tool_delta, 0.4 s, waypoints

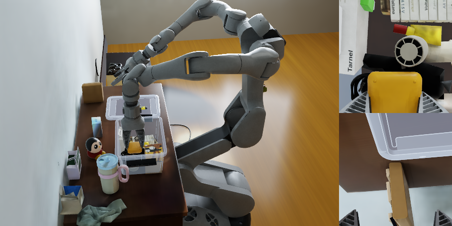R -311 1094 1938, -76 64 3, -4 -1 -100, 88. L -164 1155 1415, 0 100 -1, 99 0 11, 59. Camera 1242, 0 56 83, 100 0 0

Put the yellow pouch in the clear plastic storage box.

R500500500500500500502 L501502524499500500495
